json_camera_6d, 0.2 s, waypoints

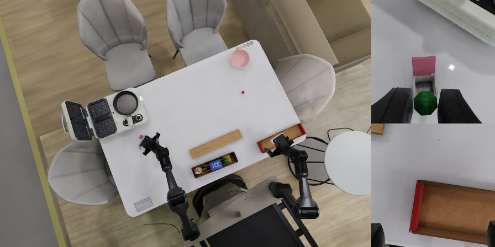R 510 127 1328, -21 -17 96, 82 -56 8, 75. L -242 106 1406, -55 -30 78, 58 -81 10, 16. Camera 1497, -1 -15 -99
{"right": {"position": [0.510, 0.127, 1.328], "rotation": [-0.526, -0.811, -0.257, 0.825, -0.560, 0.079], "gripper": 0.075}, "left": {"position": [-0.242, 0.106, 1.406], "rotation": [-0.603, -0.503, -0.619, 0.575, -0.812, 0.099], "gripper": 0.016}}

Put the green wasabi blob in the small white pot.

{"right": {"position": [0.510, 0.127, 1.328], "rotation": [-0.526, -0.811, -0.257, 0.825, -0.560, 0.078], "gripper": 0.076}, "left": {"position": [-0.244, 0.107, 1.408], "rotation": [-0.605, -0.502, -0.618, 0.567, -0.817, 0.107], "gripper": 0.011}}
